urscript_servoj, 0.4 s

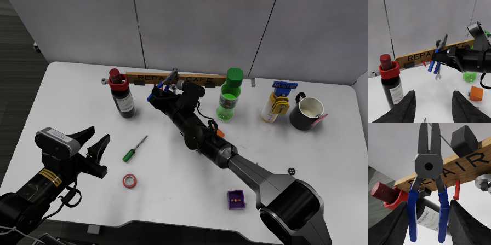R joints 47 122 -88 49 -11 0, 448 110 230, 75 58 -33, 23 -69 -69, 37. L joints -21 37 -36 -4 22 4, 243 217 343, 88 -34 -34, -36 -93 1, 36. Camera -4 -7 938, 46 5 -89, 12 -99 0
servoj([0.8137, 2.1227, -1.5368, 0.8473, -0.1920, -0.0082]) # right
rq_move(159) # right
servoj([-0.3624, 0.6533, -0.6256, -0.0657, 0.3764, 0.0645]) # left
rq_move(163) # left

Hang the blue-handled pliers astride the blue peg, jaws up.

servoj([0.9483, 2.2688, -1.5309, 1.1834, -0.7756, -0.5598]) # right
rq_move(187) # right
